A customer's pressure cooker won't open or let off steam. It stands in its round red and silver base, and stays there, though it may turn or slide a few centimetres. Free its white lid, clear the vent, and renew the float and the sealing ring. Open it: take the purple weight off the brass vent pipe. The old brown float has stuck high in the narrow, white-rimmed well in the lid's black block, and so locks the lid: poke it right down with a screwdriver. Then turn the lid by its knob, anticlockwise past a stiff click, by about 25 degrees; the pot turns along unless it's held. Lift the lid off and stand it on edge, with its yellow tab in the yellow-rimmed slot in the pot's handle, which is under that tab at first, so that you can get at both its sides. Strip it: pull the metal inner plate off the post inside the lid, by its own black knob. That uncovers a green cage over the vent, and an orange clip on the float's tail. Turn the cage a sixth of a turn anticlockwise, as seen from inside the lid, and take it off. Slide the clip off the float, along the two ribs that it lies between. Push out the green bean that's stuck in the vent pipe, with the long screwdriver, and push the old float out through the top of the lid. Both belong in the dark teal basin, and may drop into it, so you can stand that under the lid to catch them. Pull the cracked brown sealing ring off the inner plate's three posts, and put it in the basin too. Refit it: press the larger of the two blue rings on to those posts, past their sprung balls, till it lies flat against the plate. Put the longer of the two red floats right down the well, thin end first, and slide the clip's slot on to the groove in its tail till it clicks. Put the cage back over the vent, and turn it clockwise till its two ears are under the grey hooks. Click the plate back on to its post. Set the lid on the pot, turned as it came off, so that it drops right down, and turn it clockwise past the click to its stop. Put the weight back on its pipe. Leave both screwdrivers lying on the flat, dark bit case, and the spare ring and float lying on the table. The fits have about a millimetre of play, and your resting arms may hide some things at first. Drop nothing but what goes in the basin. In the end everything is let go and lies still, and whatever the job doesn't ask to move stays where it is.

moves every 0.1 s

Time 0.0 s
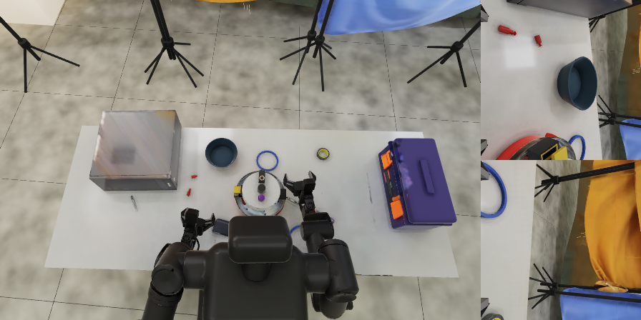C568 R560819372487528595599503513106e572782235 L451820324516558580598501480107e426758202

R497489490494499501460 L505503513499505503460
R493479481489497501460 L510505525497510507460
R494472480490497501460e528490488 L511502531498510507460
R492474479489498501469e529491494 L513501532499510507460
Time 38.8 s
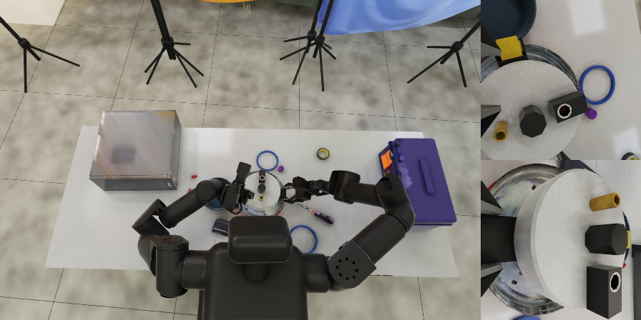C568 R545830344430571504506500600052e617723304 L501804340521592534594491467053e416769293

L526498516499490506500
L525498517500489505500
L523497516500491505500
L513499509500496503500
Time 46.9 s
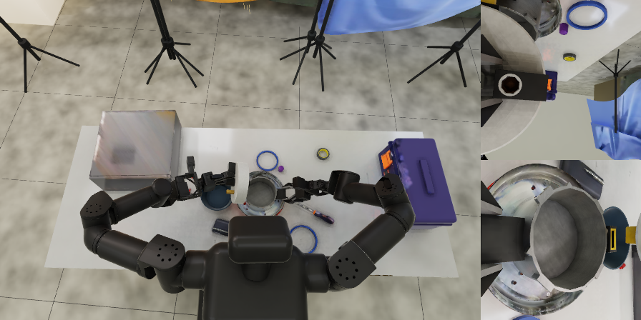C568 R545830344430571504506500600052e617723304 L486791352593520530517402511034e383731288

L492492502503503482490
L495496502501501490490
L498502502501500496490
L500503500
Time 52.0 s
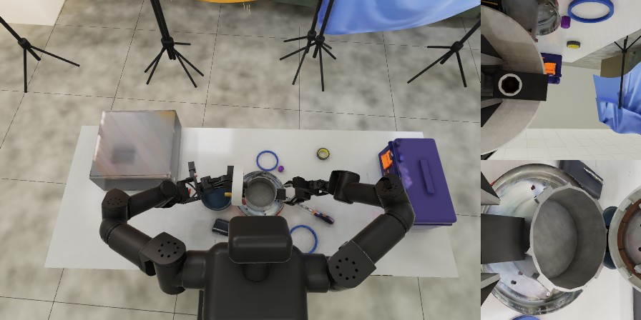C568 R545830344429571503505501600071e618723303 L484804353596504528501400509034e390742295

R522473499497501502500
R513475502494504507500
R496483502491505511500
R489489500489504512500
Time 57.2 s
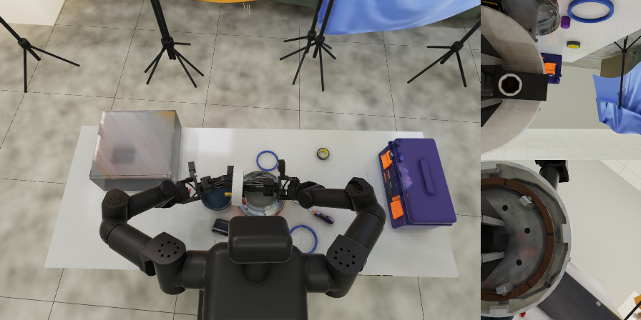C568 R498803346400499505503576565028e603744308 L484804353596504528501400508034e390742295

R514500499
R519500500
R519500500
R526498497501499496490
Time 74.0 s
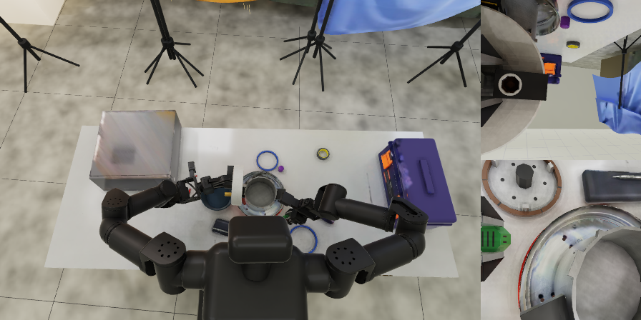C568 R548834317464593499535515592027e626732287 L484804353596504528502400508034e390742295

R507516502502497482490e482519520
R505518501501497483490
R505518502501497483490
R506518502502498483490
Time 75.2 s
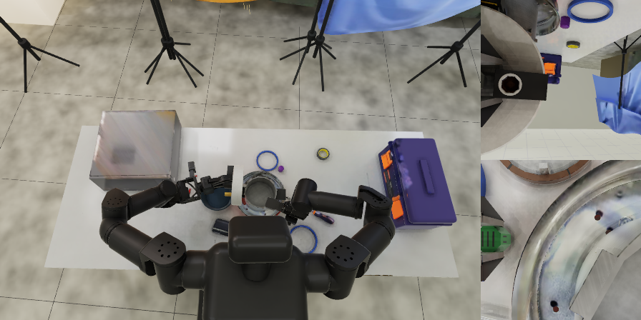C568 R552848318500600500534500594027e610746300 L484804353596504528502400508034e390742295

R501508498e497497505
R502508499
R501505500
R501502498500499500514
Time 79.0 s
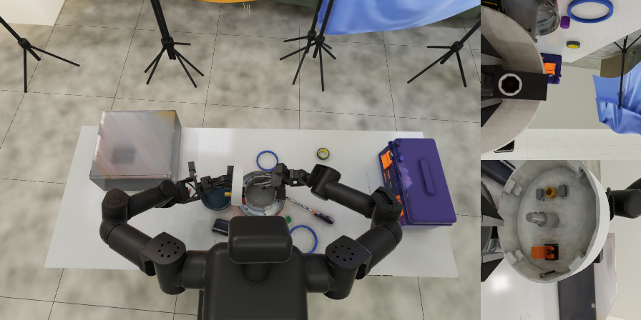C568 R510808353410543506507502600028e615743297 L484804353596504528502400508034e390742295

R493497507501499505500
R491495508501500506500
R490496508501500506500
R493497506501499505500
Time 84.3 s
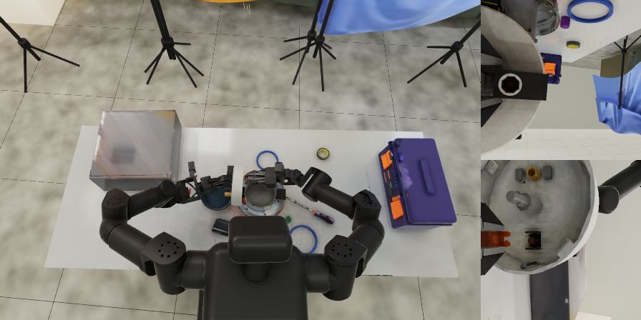C568 R504809358403524508508500600017e605754298 L484804353596504528502400508034e390742295

R539500501500504499490
R525500501
R525502502499504499490
R531503503499505499490
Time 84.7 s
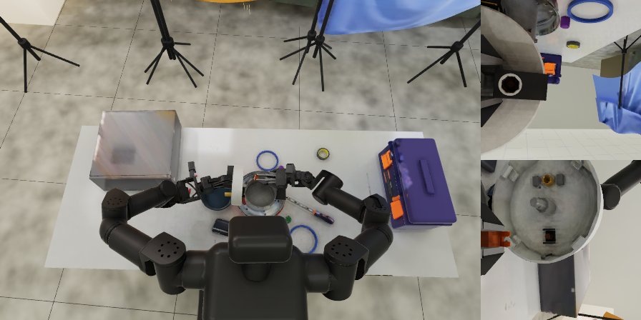C568 R516810358404525512513501599017e611752294 L484804353596504528502400508034e390742295

R539505504500507498490
R525503503500505499490e510499487
R524506504499503499490e506502489
R529509506499503499490
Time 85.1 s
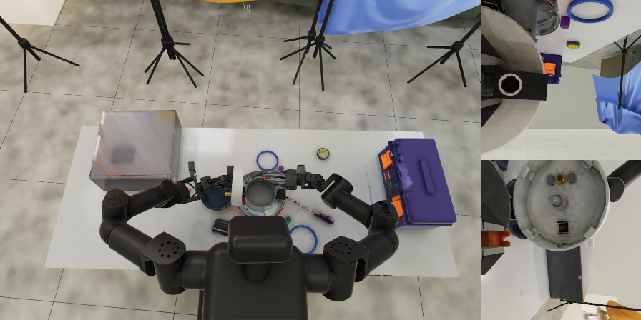C568 R527812358405526517518501598017e615751289 L484804353596504528502400508034e390742295

R537513508499505498490
R525508506499504499490
R523510505499503499490
R528514507500503498490
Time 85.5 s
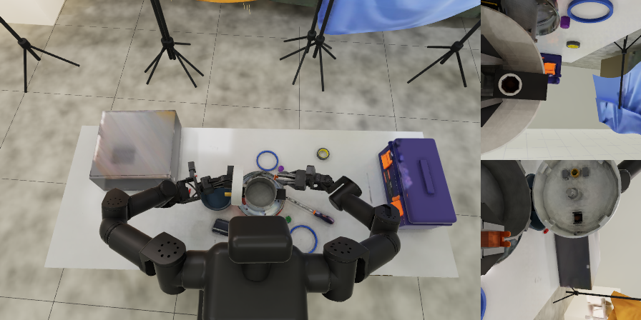C568 R538816360407528521523502597017e615751287 L484804353596504528502400508034e390742295

R533518509499505497490
R520511506499503499490
R517515503500504499490
R520523502500506499490
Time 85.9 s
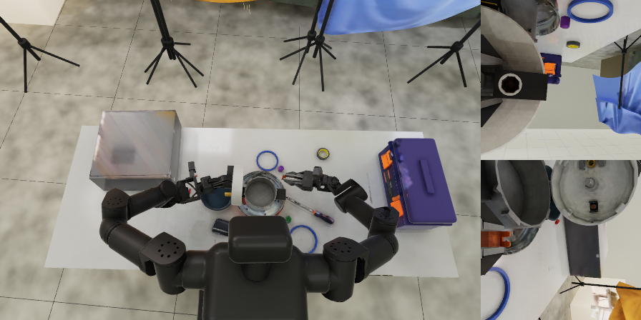C568 R548823362409530527528502596017e614754287 L484804353596504528502400508034e390742295

R523528501499507498490
R517531499499508497490
R512533498500509498490
R509533495500507498490
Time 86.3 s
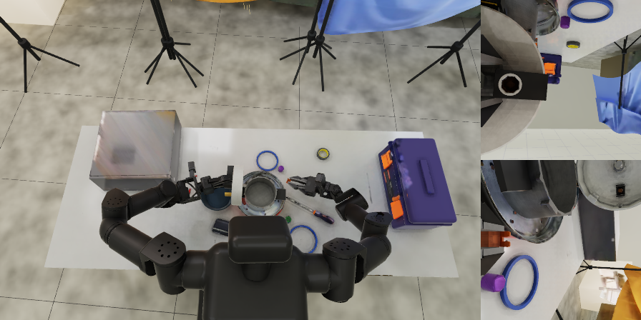C568 R554835361413533536539501592017e609760285 L484804353596504528502400508034e390742295

R507523496500505498490
R506517499500504499490
R505516500500504500490
R503517499500503500490
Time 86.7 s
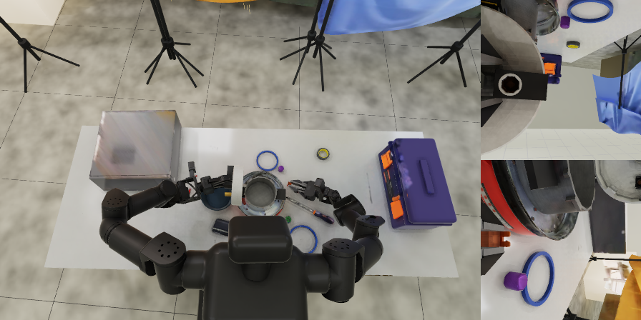C568 R556843360415534541544501590017e604765284 L484804353596504528502400508034e390742295

R503514499500503499490
R503510501
R502507501
R501506501
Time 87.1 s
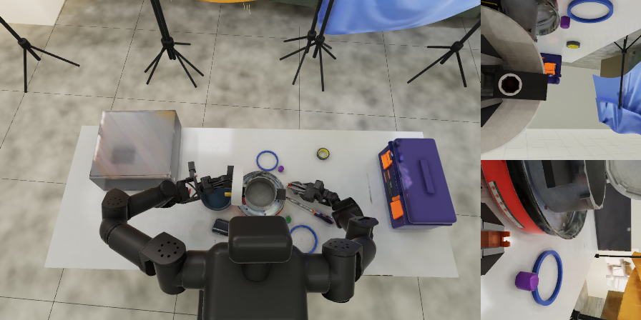C568 R557847360416535542545500589017e598769285 L484804353596504528502400508034e390742295

R501507501
R501507501
R500507502
R501505502
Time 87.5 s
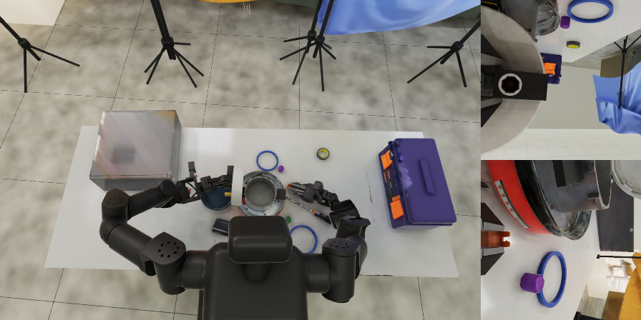C568 R556850360416535542545500589017e591772286 L484804353596504528502400508034e390742295

R501502502500501500514
R502501501500501500513
R502501500500501500511
Re504499498
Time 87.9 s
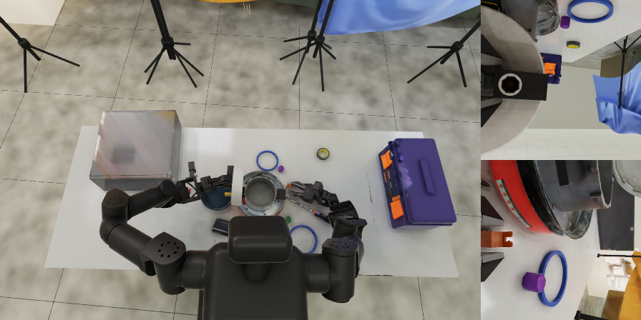C568 R557851360417535542545500589028e589773286 L484804353596504528502400508034e390742295

Re505499498
R501498503
R501499502
hold
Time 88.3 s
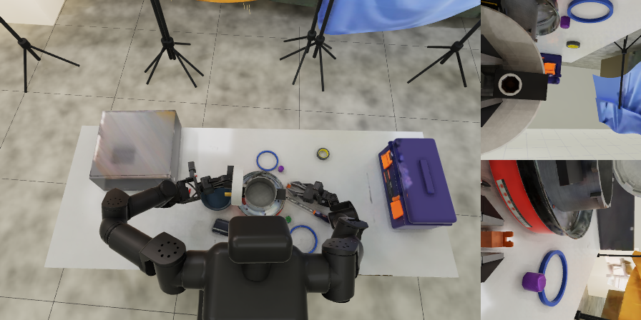C568 R557851360417535543546500589029e588773286 L484804353596504528502400508034e390742295

Re506498499
R501499502e507497499
R502498503e507497499
R500498502e507497500
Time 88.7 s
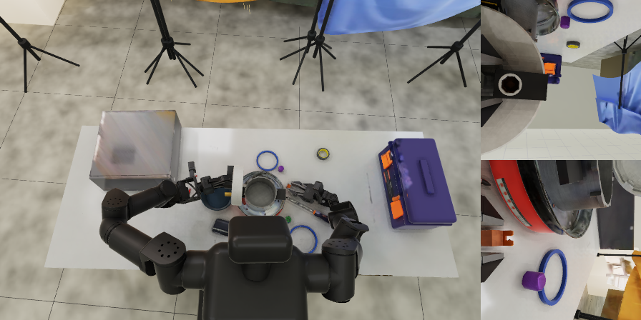C568 R557850360417534543546500589029e588774286 L484804353596504528502400508034e390742295

Re507497501
hold
hold
hold
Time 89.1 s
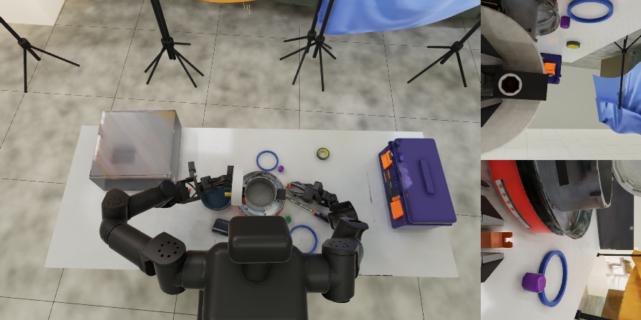C568 R556851360417535543546500589029e591773285 L484804353596504528502400508034e390742295

R502499501
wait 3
R512490495499500498500
R514488492
R523480482498499497500
R521486474495499493520
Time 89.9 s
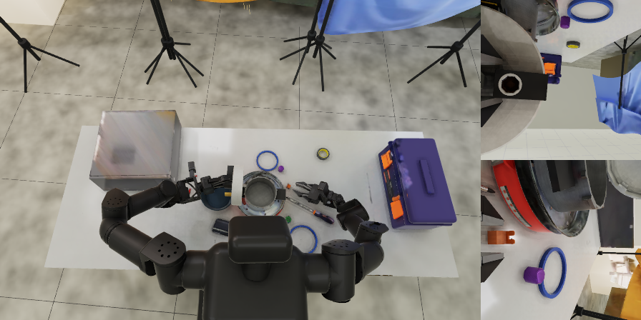C568 R564845357419540543547500588032e607764279 L484804353596504528502400508034e390742295

R525490471494499489520
R516495477495499491513
R516496477494500491500
R520496474493500488500
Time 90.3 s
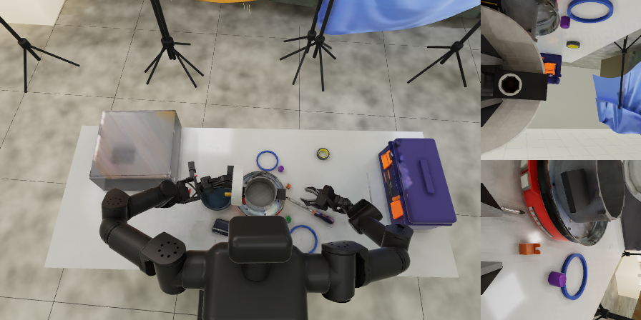C568 R571843348425553540547501588048e622751273 L484804353596504528502400508034e390742295

R518495480495500490500
R517495481496500491500
R520497475494500488500
R518497480495500490500
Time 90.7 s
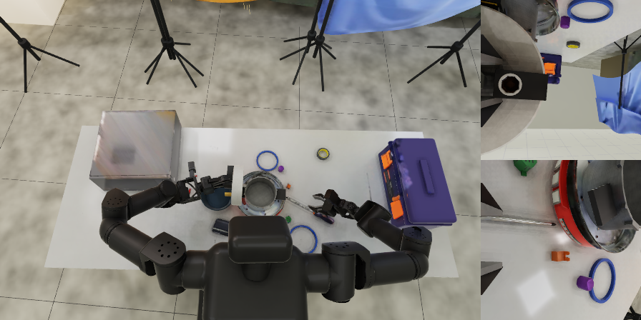C568 R580842338436568535548500588048e630738268 L484804353596504528502400508034e390742295

R516495482495500491500
R517497479495500490500
R519497481496500490500
R509499489497500495500
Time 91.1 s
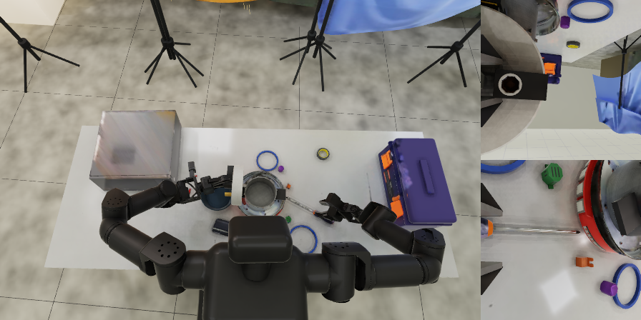C568 R587841330446579530548500587048e633729264 L484804353596504528502400508034e390742295

R506499491497500496500
R508500490497500495500
R509499490498500495500
R508499492498500496500
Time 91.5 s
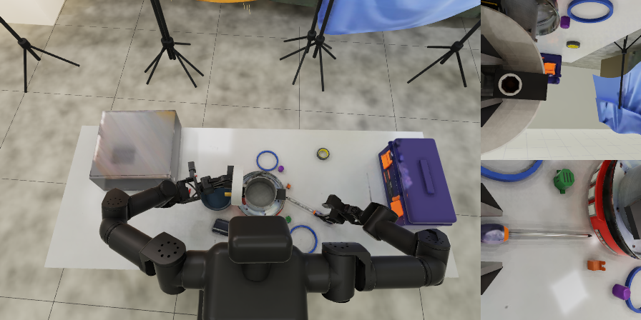C568 R590841326451583527549500587048e634726263 L484804353596504528502400508034e390742295

R506499493498500497500
R505499494499500497500
R505500494499500497500
R505500494498500497500
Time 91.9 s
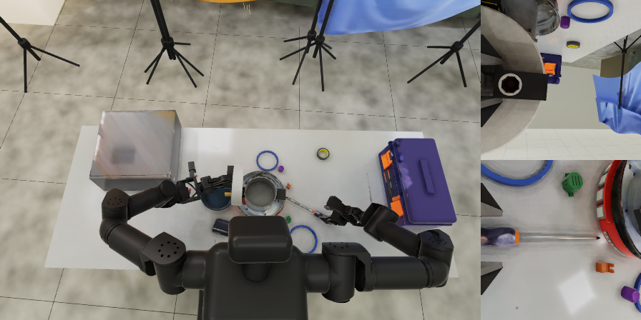C568 R592840324455585525549500587048e635723262 L484804353596504528502400508034e390742295

R505500495498500497500
R503500498
hold
hold
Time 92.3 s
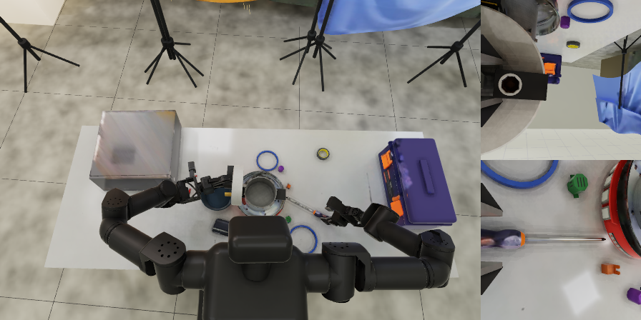C568 R593840323456587524549500587048e635723262 L484804353596504528502400508034e390742295

hold
R498509501501500500495
R496517502501500500495
R494519500
R496515499
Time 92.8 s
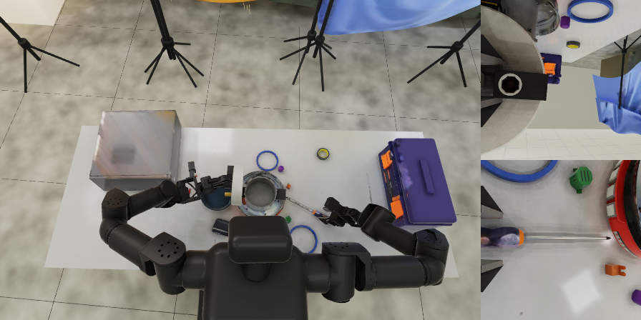C568 R592846324457586525549499587044e634727263 L484804353596504528502400508034e390742295

R498510500
R498509500
R497508500
R497509499
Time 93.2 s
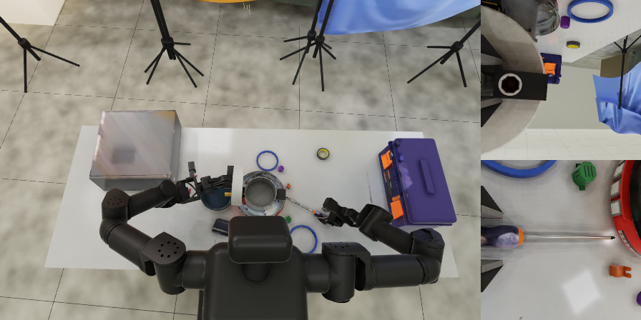C568 R592849324457586525549499587044e633730264 L484804353596504528502400508034e390742295

R497509499
R498508499
R498507499
R498505499499500500460
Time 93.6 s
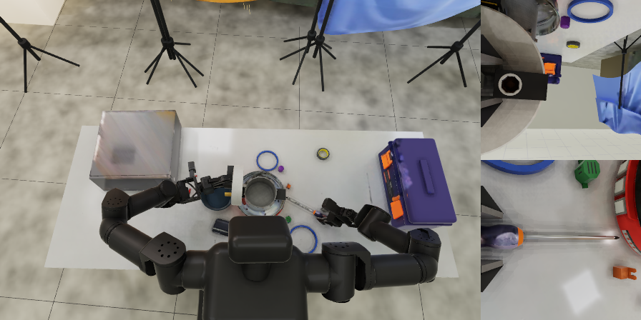C568 R591851325457587525549499587044e632732265 L484804353596504528502400508034e390742295

R498503499499500500460
R499501500500500500468
R499501499500500500471
R499501499500500500471
R499501500500500500471
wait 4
R509482497500498500490
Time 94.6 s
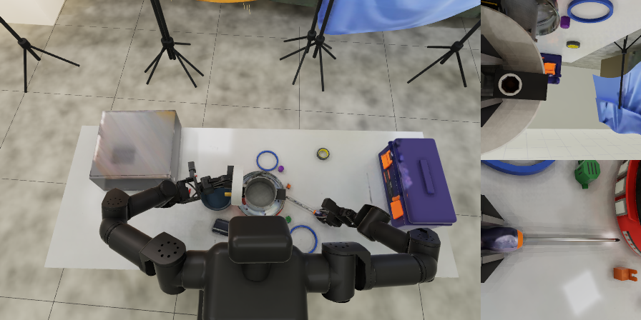C568 R591851324456587524548500588030e633731265 L484804353596504528502400508034e390742295

R519462494500497500490
R526453500502492500490
R522453506502487500490
R500460510502489500490
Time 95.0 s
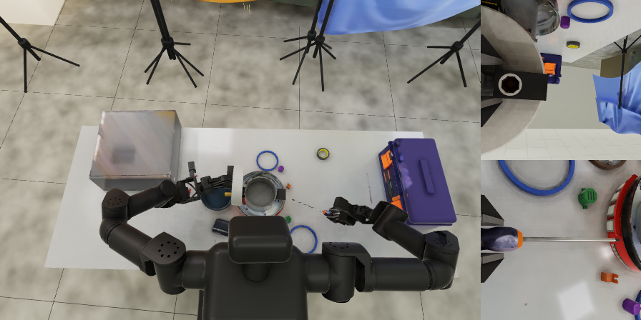C568 R599834322454587518537500593030e636719261 L484804353596504528502400508034e390742295

R480466512502492500490
R466473508501493501490
R467478508501494501490
R467480507500495501490
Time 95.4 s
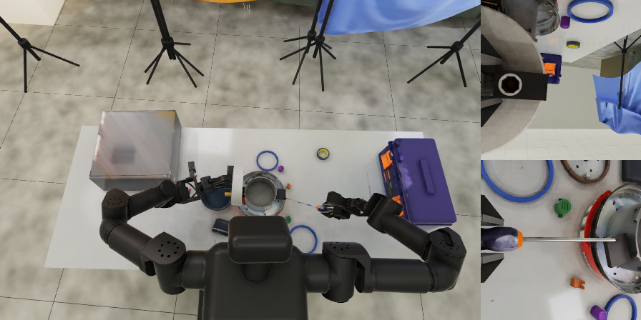C568 R588825325452587514528500596030e636716260 L484804353596504528502400508034e390742295

R467481507500495501490
R464480507501495501490
R465481507501495501490
R465480506501494502490
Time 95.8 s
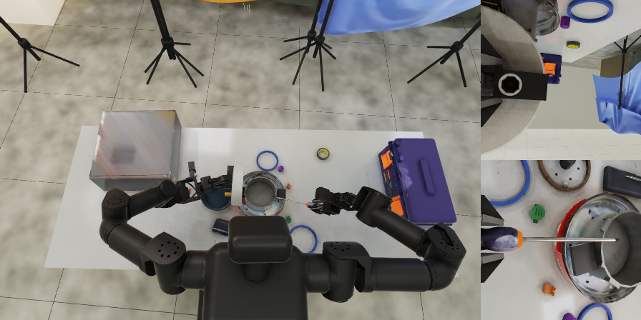C568 R575818328451586511521500598030e636717263 L484804353596504528502400508034e390742295

R466480506501494501490
R466480507501494501490
R465480507501494501490
R466480506501494501490
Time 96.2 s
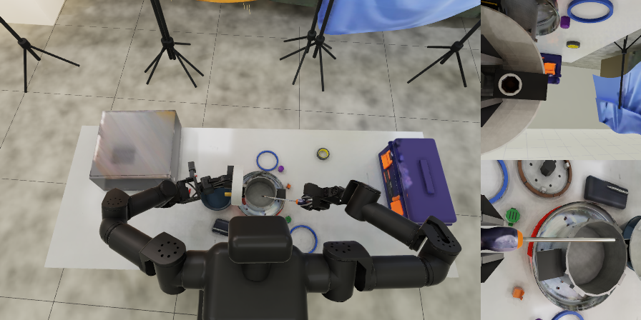C568 R563812330450586507515501599030e635720266 L484804353596504528502400508034e390742295

R465480506501494501490
R466483506501495500490
R469486505501496501490
R474488504501496501490
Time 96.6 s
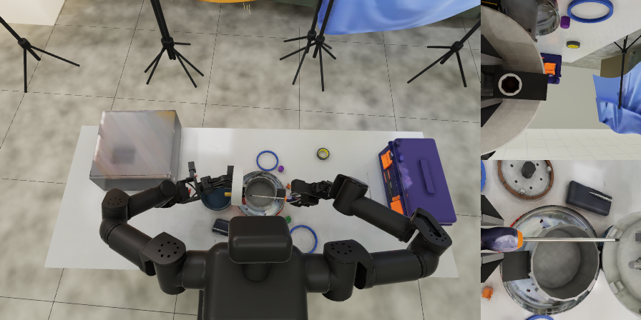C568 R549806332449586504508500600030e632727273 L484804353596504528502400508034e390742295

R482491503e494514508
R483495502e494514506
R485499500
R487499500
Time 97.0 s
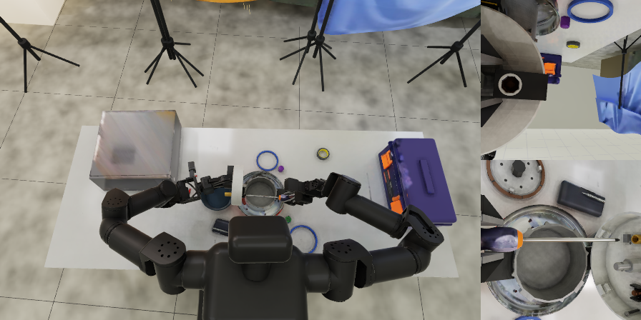C568 R543805332449586503506500600030e630732276 L484804353596504528502400508034e390742295

R490499500
R491498501
R491499500
R491499501
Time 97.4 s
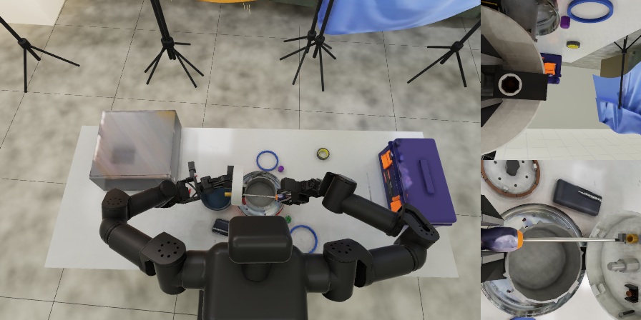C568 R540805333449586503506500600030e629734278 L484804353596504528502400508034e390742295

R491499500
R494499500
R497499499
hold
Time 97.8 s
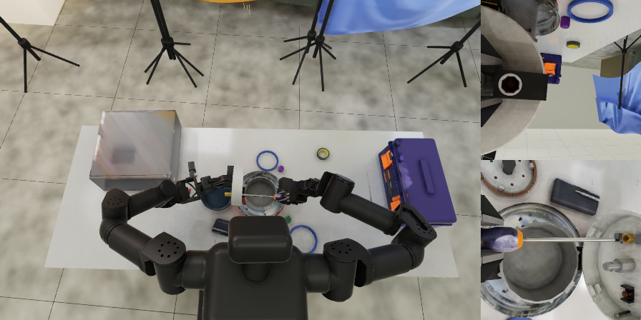C568 R539805333449586504506500600030e628735280 L484804353596504528502400508034e390742295

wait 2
R498499499
R497499499
R496499499
R495499500
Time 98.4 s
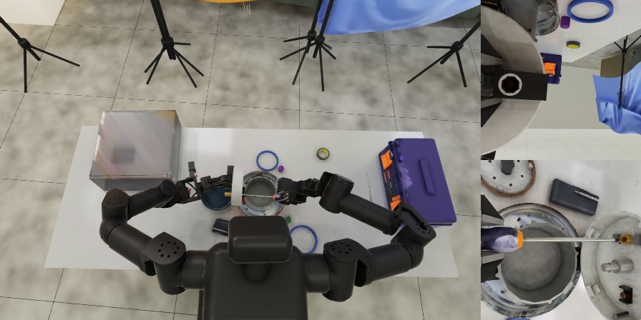C568 R538804333449586504506499600030e627736280 L484804353596504528502400508034e390742295

R494500500
R494500500
R493499499
R492499500
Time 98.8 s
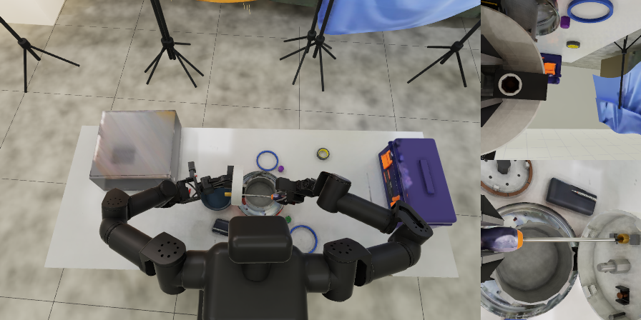C568 R535804333449586504506499600030e626737282 L484804353596504528502400508034e390742295

R491499500
R492500500
R494500499
R493499499
